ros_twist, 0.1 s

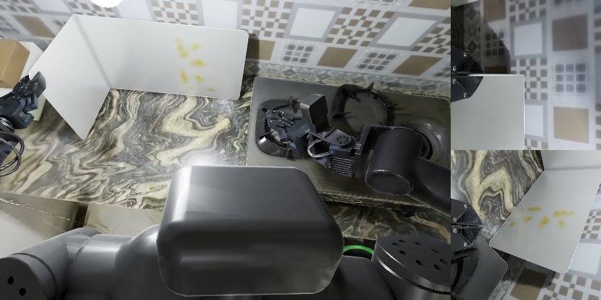R 384 -97 314, 59 54 -60, 67 -74 0, 0. L 416 564 374, 95 -3 -30, -4 -100 -2, 3. Camera 86 10 959, 28 2 -96, 9 -100 0

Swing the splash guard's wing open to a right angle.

right_twist: {linear: {x: 0.000, y: 0.000, z: 0.000}, angular: {x: 0.00, y: 0.00, z: 0.00}}
right_gripper: {position: 0.000}
left_twist: {linear: {x: -0.004, y: 0.008, z: -0.061}, angular: {x: -0.03, y: -0.34, z: -0.09}}
left_gripper: {position: 0.000}
